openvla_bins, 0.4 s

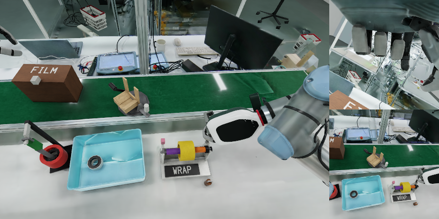R 201 71 653, -9 12 99, -100 4 -9, 39, tips 29 84 193, 32 140 197, 32 113 125, 3 132 142, -23 143 118. L -473 -196 496, 65 -15 74, -62 -67 41, 42, tips -21 89 196, -24 144 201, -19 114 125, -3 124 104, 16 127 84. Camera 818, 6 -56 -83

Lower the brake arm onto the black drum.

126 130 145 128 128 128 80 127 131 126 127 125 126 128 128 128 128 128 128 128 128 128 128 128 128 128 128 128 124 128 128 128 128 128 128 128 128 128 128 128 128 128 128 128
